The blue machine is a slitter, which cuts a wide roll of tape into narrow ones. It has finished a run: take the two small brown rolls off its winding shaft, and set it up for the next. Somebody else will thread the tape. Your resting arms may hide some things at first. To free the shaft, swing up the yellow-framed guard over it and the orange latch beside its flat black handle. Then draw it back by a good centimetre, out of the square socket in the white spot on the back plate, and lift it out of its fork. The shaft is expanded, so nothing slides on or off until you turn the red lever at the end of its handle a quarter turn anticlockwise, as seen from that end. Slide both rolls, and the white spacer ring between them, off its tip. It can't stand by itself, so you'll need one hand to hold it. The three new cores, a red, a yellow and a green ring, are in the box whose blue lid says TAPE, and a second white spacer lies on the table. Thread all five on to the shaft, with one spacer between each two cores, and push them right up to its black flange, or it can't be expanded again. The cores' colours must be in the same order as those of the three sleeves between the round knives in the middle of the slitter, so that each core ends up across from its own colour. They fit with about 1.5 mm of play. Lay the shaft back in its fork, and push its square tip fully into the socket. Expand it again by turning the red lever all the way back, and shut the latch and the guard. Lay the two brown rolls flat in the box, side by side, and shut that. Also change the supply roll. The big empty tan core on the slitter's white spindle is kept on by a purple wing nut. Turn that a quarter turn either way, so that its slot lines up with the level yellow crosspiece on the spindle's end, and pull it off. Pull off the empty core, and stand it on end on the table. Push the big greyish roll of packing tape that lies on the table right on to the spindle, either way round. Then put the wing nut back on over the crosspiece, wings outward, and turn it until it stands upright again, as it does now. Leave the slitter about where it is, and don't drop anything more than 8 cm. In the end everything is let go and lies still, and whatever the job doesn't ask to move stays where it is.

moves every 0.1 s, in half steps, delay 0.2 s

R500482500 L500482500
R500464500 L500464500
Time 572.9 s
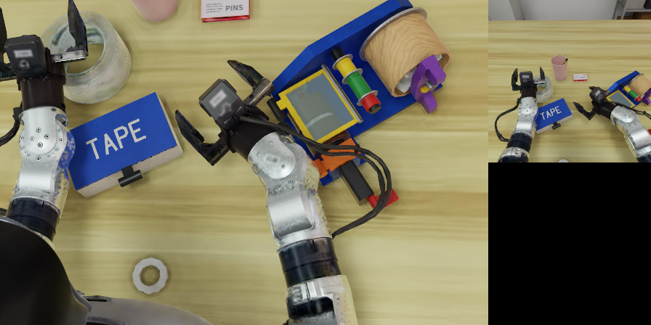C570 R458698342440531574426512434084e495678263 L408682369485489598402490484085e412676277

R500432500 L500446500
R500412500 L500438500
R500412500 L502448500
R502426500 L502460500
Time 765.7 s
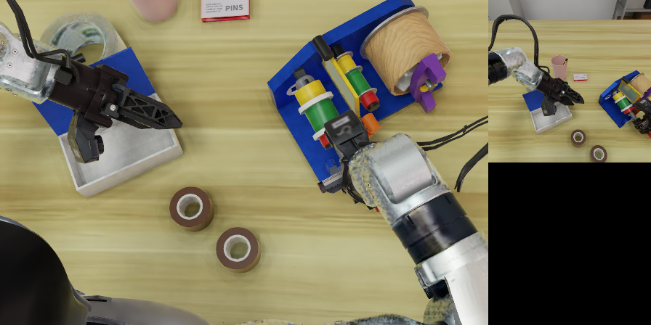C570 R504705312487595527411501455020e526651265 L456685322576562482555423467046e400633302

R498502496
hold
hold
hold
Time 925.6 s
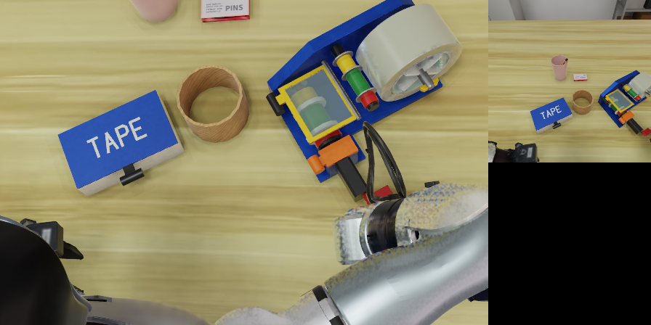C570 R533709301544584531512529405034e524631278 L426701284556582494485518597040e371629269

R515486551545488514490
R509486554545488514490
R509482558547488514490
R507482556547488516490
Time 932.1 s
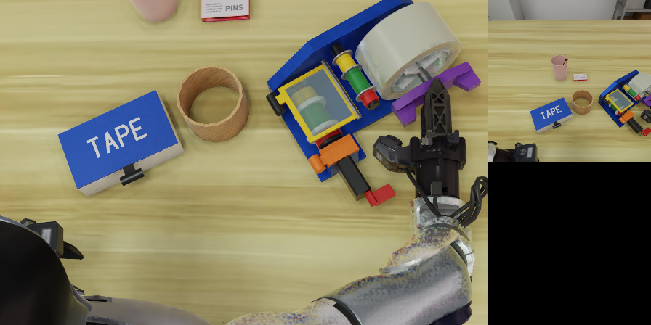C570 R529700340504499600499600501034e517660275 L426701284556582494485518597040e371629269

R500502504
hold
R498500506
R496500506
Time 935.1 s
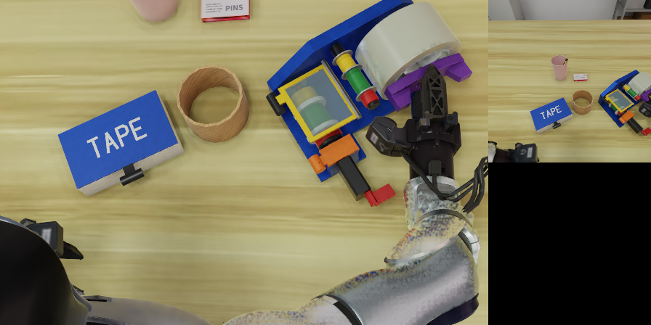C570 R527701344503511599481598490034e519656276 L426701284556582494485518597040e371629269

R500500500480500541490
R500500500480502541490
R500500500480502541490
R502500500480502539490
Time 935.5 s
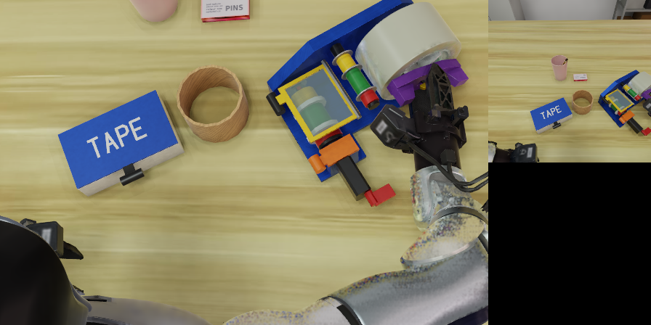C570 R527701344499524597459588478034e522652275 L426701284556582494485518597040e371629269

R502498500482502539490
R500500500482502539490
R500498500482502541490
R502498500480502541490
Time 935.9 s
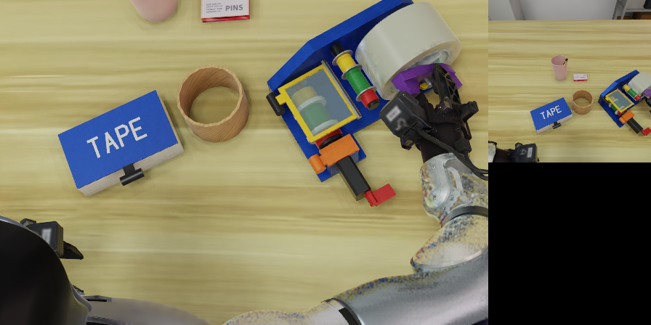C570 R526702344492535593440573468034e523650274 L426701284556582494485518597040e371629269

R502498500480502541490
R502500500480502539490
R502498500480502539490
R502500500480502541490
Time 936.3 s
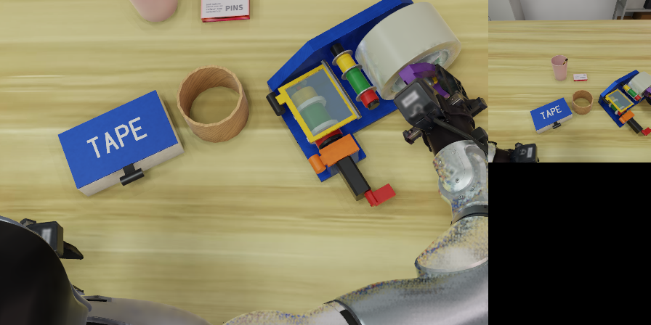C570 R526702344483544588425552460034e524650273 L426701284556582494485518597040e371629269

R504500502480504541490
R504498502480504541490
R504500500480504541490
R504500500480504539490
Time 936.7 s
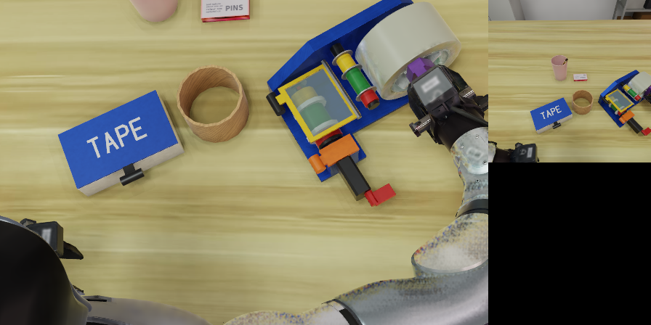C570 R526702344472549582416528454034e522652274 L426701284556582494485518597040e371629269

R504498500482504537490
R504500500487504525490
R508498500495504512490
R506498500
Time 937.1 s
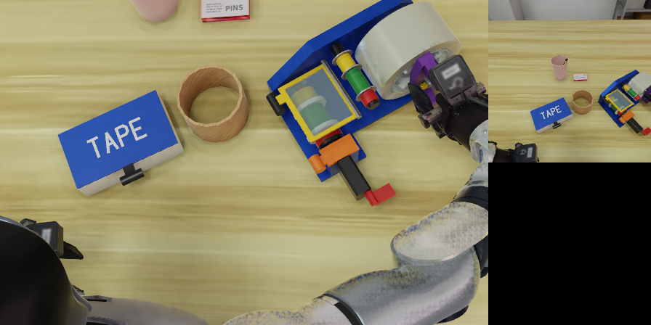C570 R525702344461551577412504453034e518655278 L426701284556582494485518597040e371629269

R504498500
R504498502
R504500502e508494496
R504500502e508494496
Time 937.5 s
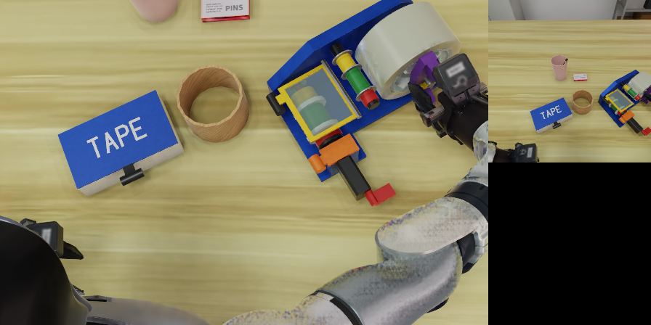C570 R525702344460550576412501453034e515657280 L426701284556582494485518597040e371629269

R504498502e508494496
R504500502e510494495
hold
Re508494496
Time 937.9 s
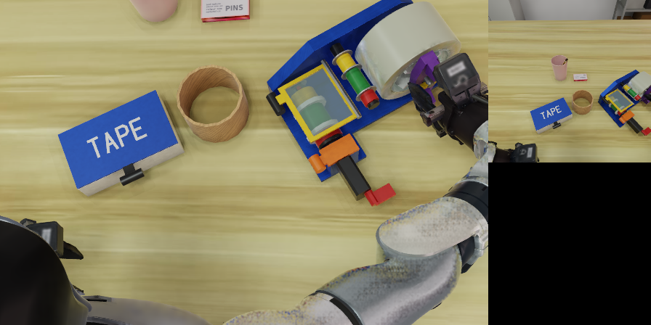C570 R525702343460551576412500453034e515657280 L426701284556582494485518597040e371629269

Re508494496
Re508494496
Re508494496
R502500500500500500514
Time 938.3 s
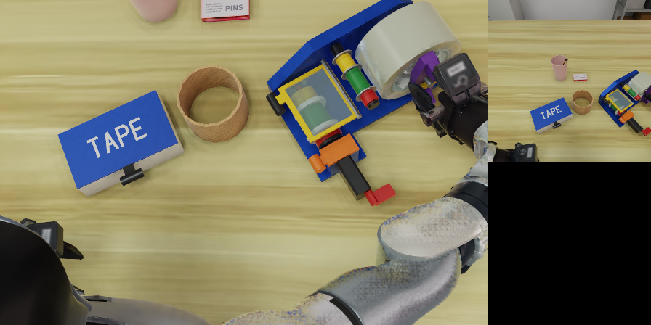C570 R525702344460551576412500453034e515657280 L426701284556582494485518597040e371629269

R500500500500500500509
R500500500500500500507
hold
hold
